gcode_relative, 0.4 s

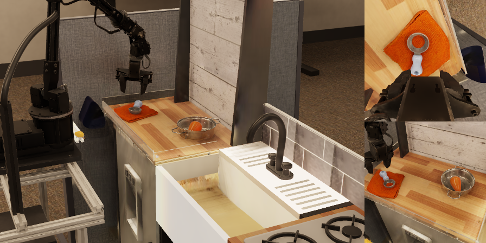R 258 165 69, -3 19 -98, -91 41 11, 42. Camera -220 -1189 543, 39 84 -37, 91 -42 1

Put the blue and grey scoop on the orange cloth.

G91 G1 X-5.1 Y1.2 Z21.4 A0.0 B0.3 C0.2 S50.0
